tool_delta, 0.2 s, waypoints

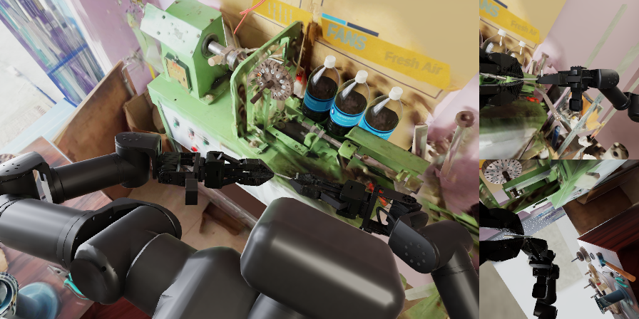R 137 720 350, -88 19 44, -48 -49 -73, 6. L 76 728 373, 99 10 -2, -10 85 -51, 5. Camera 1067, 0 87 49, 100 0 0

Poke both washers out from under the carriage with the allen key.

R500500500500500500520 L500500500500500500495
